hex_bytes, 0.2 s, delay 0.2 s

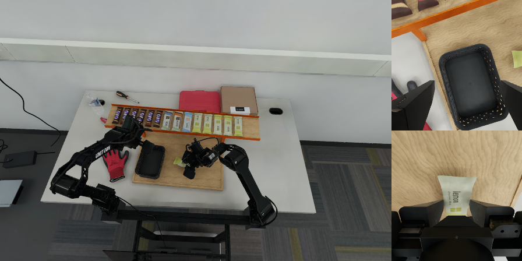R -18 1151 445, -50 85 16, -34 -2 -94, 44. L -255 960 482, 18 91 38, 90 0 -43, 64. Camera 1213, 2 86 50, 100 -3 0

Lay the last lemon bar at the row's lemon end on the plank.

84270460E8C27FF934A1A8008008008008008002E8
